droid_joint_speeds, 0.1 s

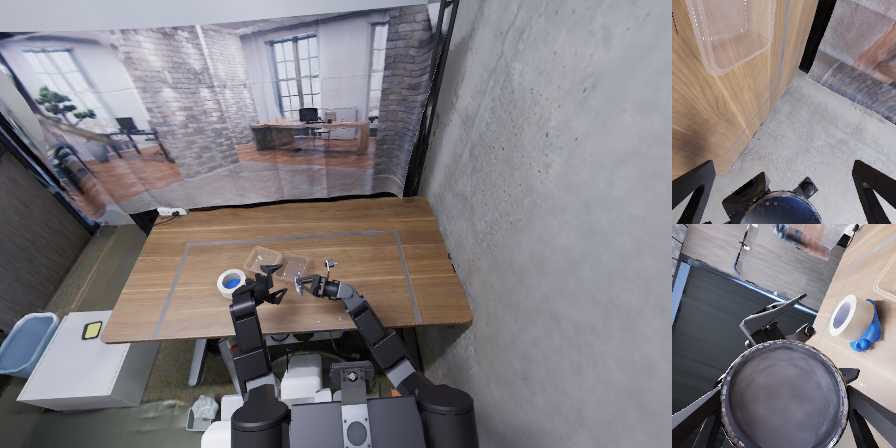R joints -31 -2 30 -89 -89 -10 44, 471 137 215, 28 96 4, 37 -7 -93, 85. L joints 31 -12 12 102 88 77 -63, 516 212 181, 63 -71 -32, 53 9 84, 99. Camera -73 42 1156, 65 -4 -75, -7 -100 -1

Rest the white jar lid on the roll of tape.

[-0.06, 0.11, 0.17, 0.00, -0.27, 0.00, -0.25, 0.32, -0.02, 0.13, -0.13, 0.08, -0.05, -0.01, 0.14, 0.00]
